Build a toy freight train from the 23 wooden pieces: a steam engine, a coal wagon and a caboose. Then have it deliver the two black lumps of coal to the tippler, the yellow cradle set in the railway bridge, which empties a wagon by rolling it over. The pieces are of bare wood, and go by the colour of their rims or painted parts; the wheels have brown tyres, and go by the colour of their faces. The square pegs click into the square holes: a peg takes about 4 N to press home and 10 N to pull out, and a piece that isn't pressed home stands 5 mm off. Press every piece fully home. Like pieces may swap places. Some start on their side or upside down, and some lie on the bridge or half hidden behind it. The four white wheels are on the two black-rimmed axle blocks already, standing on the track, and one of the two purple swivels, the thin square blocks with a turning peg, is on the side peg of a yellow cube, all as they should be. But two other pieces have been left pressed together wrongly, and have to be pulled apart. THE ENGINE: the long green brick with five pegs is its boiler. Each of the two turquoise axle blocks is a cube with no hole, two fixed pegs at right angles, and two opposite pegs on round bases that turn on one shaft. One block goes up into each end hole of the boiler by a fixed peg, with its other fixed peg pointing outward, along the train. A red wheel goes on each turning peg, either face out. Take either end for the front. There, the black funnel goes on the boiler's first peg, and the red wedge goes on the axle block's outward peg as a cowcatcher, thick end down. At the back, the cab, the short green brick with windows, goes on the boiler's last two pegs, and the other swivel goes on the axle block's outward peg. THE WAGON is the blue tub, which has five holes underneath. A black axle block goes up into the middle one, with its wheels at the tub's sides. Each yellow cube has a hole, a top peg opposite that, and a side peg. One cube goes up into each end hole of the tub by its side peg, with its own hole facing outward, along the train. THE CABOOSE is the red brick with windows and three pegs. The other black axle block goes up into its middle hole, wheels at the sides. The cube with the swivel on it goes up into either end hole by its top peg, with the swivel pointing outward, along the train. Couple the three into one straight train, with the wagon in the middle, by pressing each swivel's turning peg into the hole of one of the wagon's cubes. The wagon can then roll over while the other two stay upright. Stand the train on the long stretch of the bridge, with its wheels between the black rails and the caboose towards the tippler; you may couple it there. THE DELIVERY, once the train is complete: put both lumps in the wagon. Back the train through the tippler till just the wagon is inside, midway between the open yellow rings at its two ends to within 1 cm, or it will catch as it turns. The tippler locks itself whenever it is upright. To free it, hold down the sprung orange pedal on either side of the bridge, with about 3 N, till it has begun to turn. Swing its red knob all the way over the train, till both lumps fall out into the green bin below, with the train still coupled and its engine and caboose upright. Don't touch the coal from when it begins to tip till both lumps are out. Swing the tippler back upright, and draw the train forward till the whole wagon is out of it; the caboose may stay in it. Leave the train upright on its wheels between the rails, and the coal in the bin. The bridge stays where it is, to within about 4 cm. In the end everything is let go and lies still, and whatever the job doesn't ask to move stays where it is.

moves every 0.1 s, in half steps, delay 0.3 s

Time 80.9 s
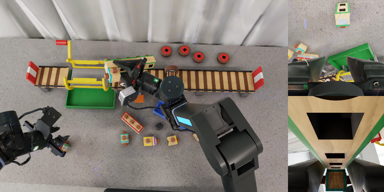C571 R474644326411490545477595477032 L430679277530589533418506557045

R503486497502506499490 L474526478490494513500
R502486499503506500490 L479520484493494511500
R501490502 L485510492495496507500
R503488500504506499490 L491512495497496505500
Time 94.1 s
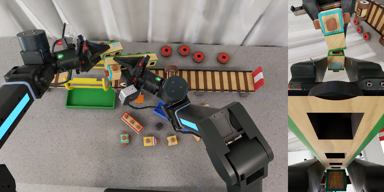C571 R476636324412485545473594479032 L472635332582533547464593497031

R497488497 L507520499
R497488497 L504518499494500499490
R496486495507498502490 L505516496
R495484494507498502490 L505516493
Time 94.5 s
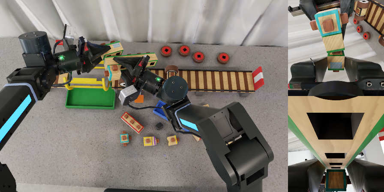C571 R476636324412485545473594479032 L473636332582532548464593498031

R496486495505498503490 L506516492487504497490
R496488495 L508516491479508497490
R496492495504498502490 L508514488468516490490
R496496495503498500490 L507514486464518488490
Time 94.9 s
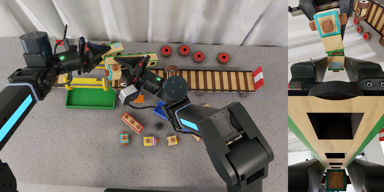C571 R476636325412485546473594479032 L473636332582532547465594497031

R500502500499500498490 L507510481469518487490
R502506506499502498490 L509504477475516489490
R508506516497508500490 L516500469477512491490
R515506527496516501490 L525494461477512491490
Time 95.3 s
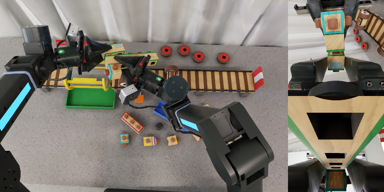C571 R476635325413484546473594480032 L474636332587534535470594485031

R523508538494522499490 L534492453483514488490
R530512545492526499490 L542490450487516485490
R532516551492530499490 L546488446489518483490
R533516553492530499490 L546488446486518480490
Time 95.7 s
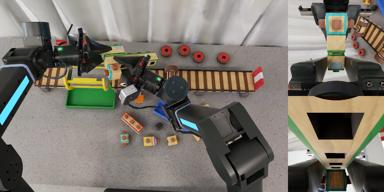C571 R476635324412484545472594480032 L474636331589535530471593478031

R537516557492534499490 L548484445488524473490
R541516562492536499490 L551480442489530468490
R545518567489538499490 L554476437491534461490
R546518568487540500490 L554474434491536458490
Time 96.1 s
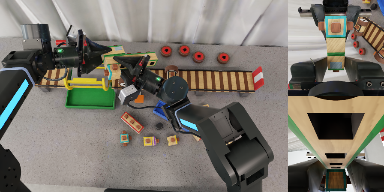C571 R476634324412484545472594480032 L474636330588535532470593480031

R547514565488538502490 L553472435482538460490
R547512565488538505490 L551468437475538461490
R544510562488538505490 L550468435478532467490
R543510561488536505490 L549470433478524474490
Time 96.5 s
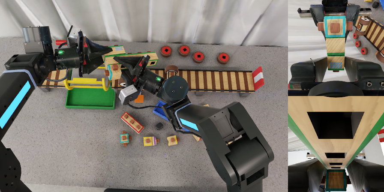C571 R476635325412485546474595481032 L474637330589532532472595483031

R544510562490536503490 L548470436478524474490
R544512562488536502490 L548472436480524473490
R545514564488536502490 L550476438479526471490
R545514564488536502490 L550476438479526471490
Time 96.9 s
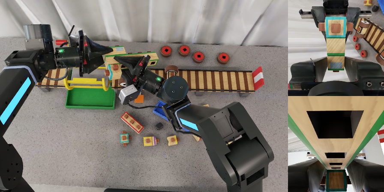C571 R476635325413485546473594481032 L475636330590532529472594482031

R545514564488536502490 L550474438479526471490
R545514564488538502490 L550474438479526471490
R545514564488538502490 L550476438479526471490
R545514564488538502490 L550476438479526471490
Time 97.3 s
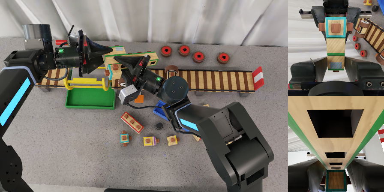C571 R476635325413484546473594480032 L475636330590532529472594481031

R545514564488538502490 L550474438480526470490
R545514564488538502490 L550474438480526470490
R534510547491528502490 L537482454482518481490
R527508535493520501490 L526486468485514489490
R521508529494518499490 L522490474486510493490
R517508520496514498490 L516496482489506496490
R512510514497508497490 L509502490490502500490
R508510509500506497490 L505504493491500502490
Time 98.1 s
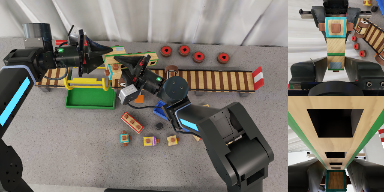C571 R476635325413484546472594480031 L475636330590534529471594480031

R504510505500502497490 L502508499494498505490
R500510500 L497512503492496506490
R499512496502498496490 L494514505494494508490
R495512491503496495490 L491516508503496497490
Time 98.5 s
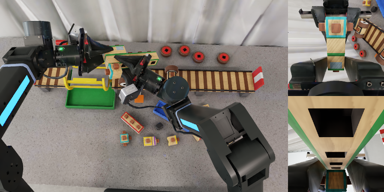C571 R476634325413483547471594480031 L475635330589535529470593480031

R494510487503494495490 L486516512514498486490
R493508488502494496490 L486514512508496494490
R494500489500494500490 L488504510501496507490
R493496488500492503490 L488502510499494511490
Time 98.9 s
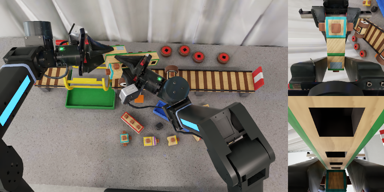C571 R477634325413483547471594480032 L475635330589535529470593480031

R494500487500492500490 L489506509499494508490
R494502487499492498490 L488510507499494506490
R494504487499492498490 L488510507499494506490
R493504488500492500490 L489510509499494506490
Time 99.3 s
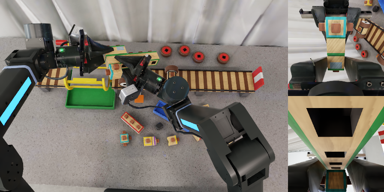C571 R477635325413484547473594481032 L475636330590532529472594482031

R493502488502492499490 L488510510499494506490
R493502488502492499490 L489508509501496504490
R494502489502494499490 L489506509501496504490
R494502489502494499490 L489506509501496504490
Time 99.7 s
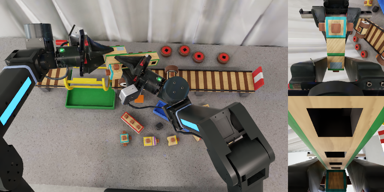C571 R477635325413484547473594481032 L475636330590532529472594481031

R494500489502494499490 L489506509501496504490
R497500497500498500490 L495504504501498502490
R503502503500502500490 L502500499500500500490
R503502503 L502500499500500500516
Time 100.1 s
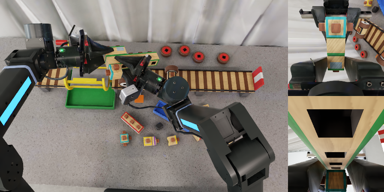C571 R477635325413484547473594481032 L475636330590532528472594481031

R503502503 L501500502500500500516
R503500503 L500500500500500500514
R509498521498512501490 L505498493
R514498523498514501490 L509498492497504497500
R510498518498510501490 L509498492496504495500
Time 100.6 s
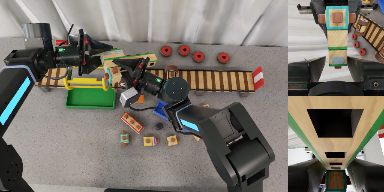C571 R475635322411485542474595480032 L474637331589534530471594481044

R506500511 L509498492497504497500
R502500506 L506498492499504496500
L505500496
L482494491
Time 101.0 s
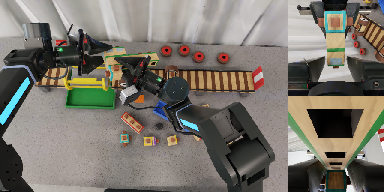C571 R476635324413485546473594480032 L474636331589534530471594481045

L463490487
L455486483497498497500
L459486482497494497500
R511494504492508506490 L477492482495492494500
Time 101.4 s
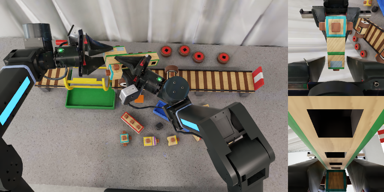C571 R477635325413485547473594480032 L473636329590533529472594481045

R520488509485514513490 L489500483492490491500
R530480511480520519490 L497506487490486491500
R533470509478520524490 L501506489490482488500
R538470508478522526490 L504506492490480488500
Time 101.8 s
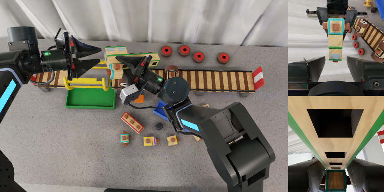C571 R478636326415485550471593478032 L467634326590531532476594477045

R540470508477522529490 L505508496488480489500
R544472505477522532490 L505508496488480489500
R547470503477522532490 L503508495488480489500
R550472500478522534490 L505508493490480488500
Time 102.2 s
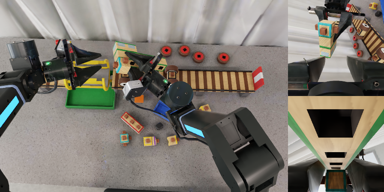C571 R485633328425484564456585471032 L467636323588527538486594468045

R551472499480524535490 L505506493490478488500
R553476498481524537490 L505506493490478488500
R553474495484522537490 L503506495490478488500
R556476492486522540490 L503506495490480488500
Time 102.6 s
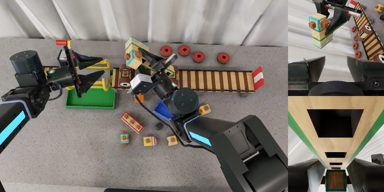C571 R493630329437482576440573467032 L469638321586524545495592460045

R556476490486522540490 L502506493488480486500
R555480488489522540490 L502504493488478486500
R554480489489520540490 L502504493490478488500
R540492498485516538490 L502504493490478488500
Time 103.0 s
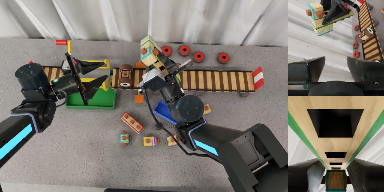C571 R505628329457481588419552472032 L470641319582521554508588452045

R526500507482514538490 L502506493490478488500
R503518519477510535490 L502508493490478488500
R486528527473508533490 L504506492488478486500
R476536533470508533490 L502506490488478486500
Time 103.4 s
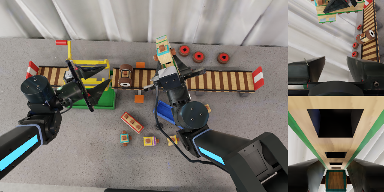C571 R514626328473481594408533480032 L471642317577520560519583448045

R474546535466508531490 L501506492488478486500
R473546530466510531490 L501506492488478486500
R473542527469512531490 L501506492490478485500
R472542523469516531490 L501508489490478485500
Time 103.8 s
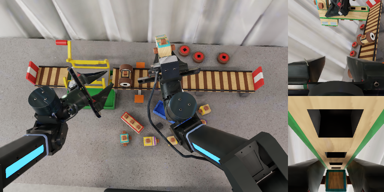C571 R512632334484494599401508485032 L473644314571519568533576444045

R475542520470518530490 L501508489487476485500
R477540516473522530490 L501508489487474485500
R479538512473524530490 L498508488487474485500
R481532505476526528490 L498510488486474483500
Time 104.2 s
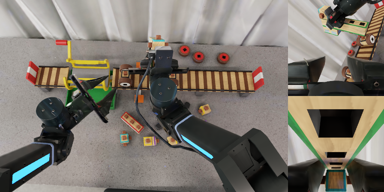C571 R508639340493512599401488495032 L475647311564519574546568443045

R483528501478528526490 L498510488486474483500
R486524496482530525490 L500510487486474483500
R490520491485532523490 L498510486486474483500
R493514488490532519490 L498510491489476483500
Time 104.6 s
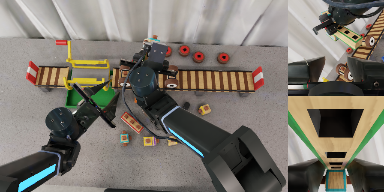C571 R504645342503525597404473510032 L476649309557521580557560444045

R494508484492532515490 L499510496490478485500
R498504486495526509490 L499508506492484491500
R503502487498520507490 L499508508495488494500
R502500490499516506490 L499508514497490497500
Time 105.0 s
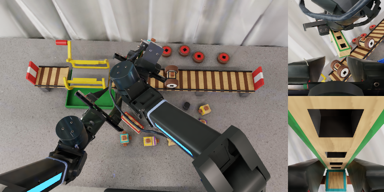C571 R501648341518536591414461533031 L478651306547523585571548448045

R504498492501514504490 L500506513497492497500
R501496492500512503490 L500500513500494497500
R503498495500508500490 L498498507
R503500495 L497498503
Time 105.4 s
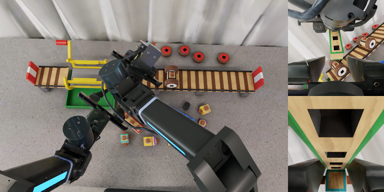C571 R500649339526539588419458542031 L479653307543525587575544450045

R503500497 L494498502
L494498502
L494498502
L494496502
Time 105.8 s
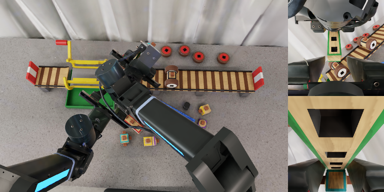C571 R500648338529540587422457545031 L480653309543525587576543451045

L496498501
hold
hold
hold
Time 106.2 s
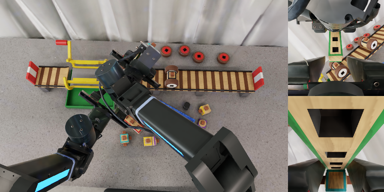C571 R500648338530539587422457546031 L479653309542525587576543451045

hold
L504504507
L508508516500498500500
L508506516
L508504516
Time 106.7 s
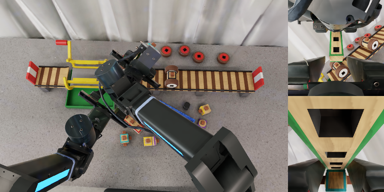C571 R500648338530539587422457546031 L479653309541524588577543452045

L508504516
L508504516
L507502515
L506502511
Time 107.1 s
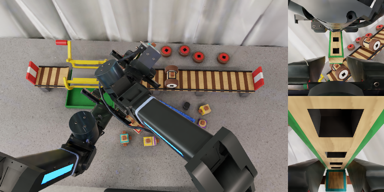C571 R500648338530539587422457546031 L480654312540524588577543453045

L506504511
L506506513
L506504511
L504504505
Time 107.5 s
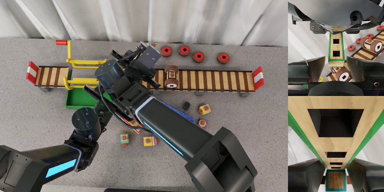C571 R500648338530539587422457546031 L481655315540524588577543453045

L503504503
L501504502500500500460
L501504502500500500460
L501502502500500500468
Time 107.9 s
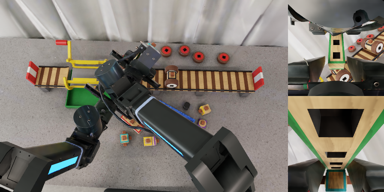C571 R500648338530539587422457546031 L482655316540524588577543453045

L501502502500500500469
L500502500500500500469
L500502500500500500469
hold
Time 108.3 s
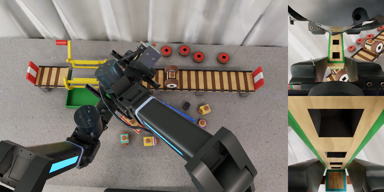C571 R500648338530539587422457546032 L482655316541524588577543453031

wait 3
R500500500500500500516
R500500500500500500516
R500500500500500500514
L503490500
R495494481 L503488500
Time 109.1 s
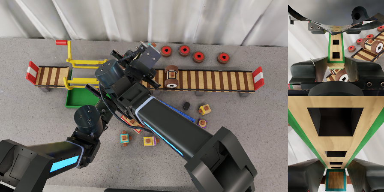C571 R500648338530539587422457546038 L482656316540524588577543453031

R489484462 L501488502
R499468449 L501490502
R515460446 L501494502
R541454458 L504498499505504506490
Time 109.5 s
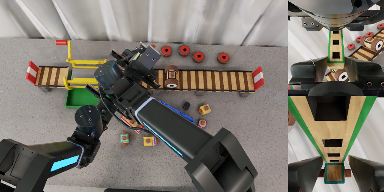C571 R500647336530539587422457546046 L482657316540525588577543453031

R551454468 L506498498507510512490
R550460476 L507498496509512514490
R555462478496498498485 L507502496507514515490
R558464476495494497485 L507502496508514516490
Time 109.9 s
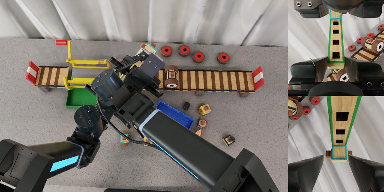C571 R503638327530538587423456546046 L482655316541523588576545453031

R555464478496494495491 L507504496508514516490
R553476479495488494500 L510502497512520521490
R555486478494480489500 L512500495516524526490
R552498481493470485500 L515498496519526529490
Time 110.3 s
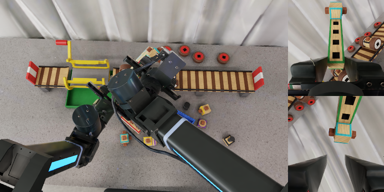C571 R512631324530538587423456546032 L483655316545523586569553450031

R543508485493464482500 L516500494519526529490
R535516486493460482500 L516502494520528530490
R533518486495458481500 L515504493518528532490
R531516487496458480500 L516504492518528532490
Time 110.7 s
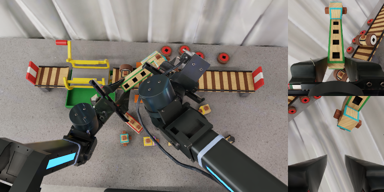C571 R524627319524539589417461540032 L485655315553522582554566448031

R531516487496458480500 L516504492518528532490
R531514484496458480500 L516502494520530533490
R531514484496456480500 L515502493520530533490
R528516484495456481500 L515504490518528532490
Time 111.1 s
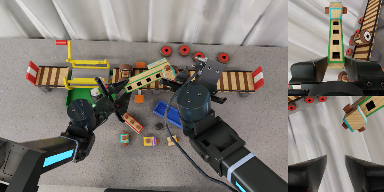C571 R532631316509542590406473522032 L488655314562523575532580449031

R528516484495458481500 L515504490518528532490
R529516481496458480500 L515502493518530532490
R529520479496458480500 L515502493518530532490
R529520479495456481500 L515504490518530532490
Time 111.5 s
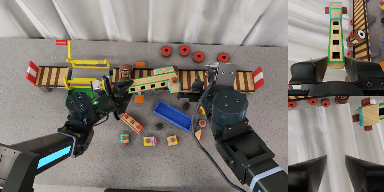C571 R540635314493546589401484500032 L491654313570527567507590457031

R529520479495456481500 L515506487518530532490
R528520477495456481500 L514504488518530532490
R526518475496456483500 L515502487518530532490
R513508484498470488500 L512502490511520519490
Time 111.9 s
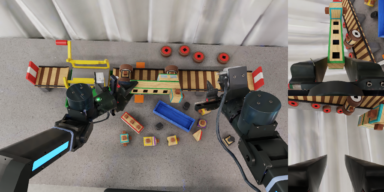C571 R549639310478552583403496476032 L493654312575534557480594471031

R508508485498472491500 L512502490508520516490
R513508487498472491500 L511502491508520516490
R516510484498474491500 L511500491510520518490
R503506487499480496500 L509502490506514511490
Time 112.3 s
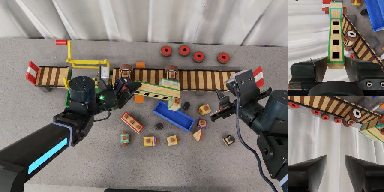C571 R555642307467557575409504458032 L495654311577541550462591484031

R501502492500482497500 L508500491505512509490
R504500492500482497500 L508498494505512509490
R505502491499484496500 L508498494505514509490
R502502490499484496500 L508498494505512509490
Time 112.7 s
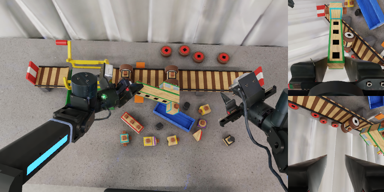C571 R558644306463560571414507449032 L496654310577545546453588492031

R502502490499484498500 L509500492505512509490
R505502491499482498500 L509500492505512509490
R499500493500486500500 L505498496502508506490
R492498494501490502500 L503498497
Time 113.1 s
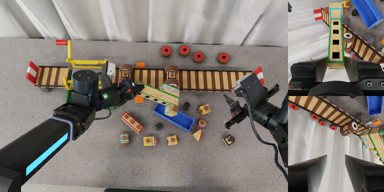C571 R561645305460563567419510442032 L497654310576548543447585499031

R489496496501494504500
R490494498502496506500
R490494498502496506500
R490494498502496506500
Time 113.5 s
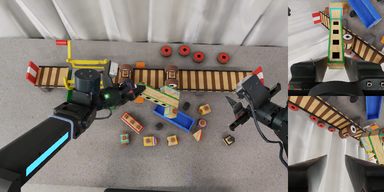C571 R562646304459565564422512438032 L497655309576550541444583503031

R495496497
R497498500
R499498498
hold
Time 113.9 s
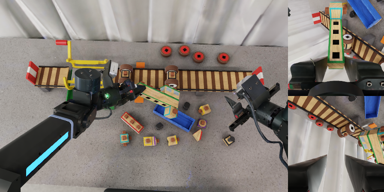C571 R561645304457564564423511437032 L498654309576550541444583503031

R515508493498486494500 L506500495508512509490
R531514487496474485500 L511500494515520521490
R540522480493466482500 L512500493519526526490
R536524475493462482500 L509506492519526529490
